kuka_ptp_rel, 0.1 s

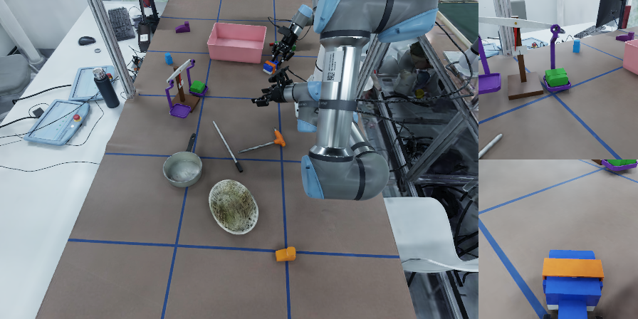R joints -8 -102 101 -9 53 33, 210 -286 30, 47 53 -71, 75 -66 0, 45. L joints -1 -98 -108 -153 -45 -37, 322 141 147, 71 -47 -52, -56 -83 0, 78. Camera 366 1136 1015, 2 -59 -81, -100 -4 0

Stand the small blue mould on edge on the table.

R: PTP_REL {A1 0.04, A2 0.04, A3 0.01, A4 -0.07, A5 0.05, A6 0.01}
R: GRIP(6.1)
L: GRIP(77.6)
